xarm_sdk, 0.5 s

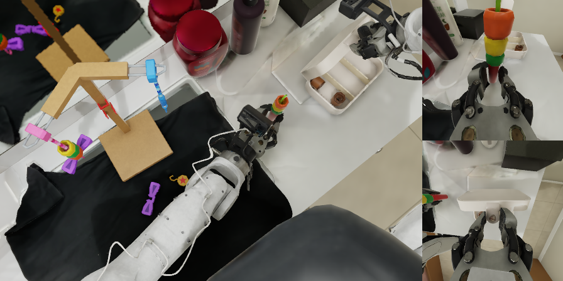R 329 -502 170, 44 6 -90, 13 -99 0, 29. L 332 -285 62, 26 -95 -18, -96 -27 3, 21. Camera 211 -7 980, 17 -13 -98, -61 -79 0
right.set_servo_cartesian([329.2, -501.6, 170.2, 180.0, -26.3, 7.8])
right.set_gripper_position(204)
left.set_servo_cartesian([332.1, -284.9, 62.1, 170.3, -79.7, -65.0])
left.set_gripper_position(149)

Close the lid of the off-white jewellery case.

right.set_servo_cartesian([301.7, -505.5, 158.5, 180.1, -31.1, 7.5])
right.set_gripper_position(155)
left.set_servo_cartesian([332.1, -284.9, 62.1, 170.4, -79.7, -65.1])
left.set_gripper_position(0)
